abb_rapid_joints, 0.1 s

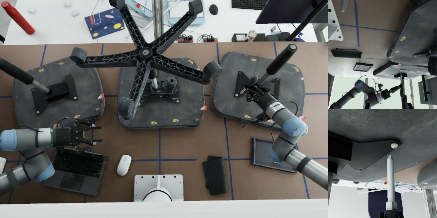R joints 43 -98 95 -2 75 222, 555 -487 199, 84 31 -45, -34 94 0, 22. L joints -33 -81 -117 -185 -112 164, 291 245 323, 14 -90 -42, 99 16 0, 54. Camera 124 -29 1131, 32 0 -95, -2 -100 0
T_ROB_R: MoveAbsJ [43.2,-97.8,94.5,-2.4,75.1,221.8], vmax, fine, tool0;
T_ROB_R: g_MoveTo 22.4;
T_ROB_L: MoveAbsJ [-33.5,-81.1,-117.1,-185.0,-111.8,164.2], vmax, fine, tool0;
T_ROB_L: g_MoveTo 54.1;

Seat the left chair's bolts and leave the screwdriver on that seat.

T_ROB_R: MoveAbsJ [41.2,-96.0,93.6,-4.0,72.6,222.6], vmax, fine, tool0;
T_ROB_R: g_MoveTo 0.0;
T_ROB_L: g_MoveTo 54.2;
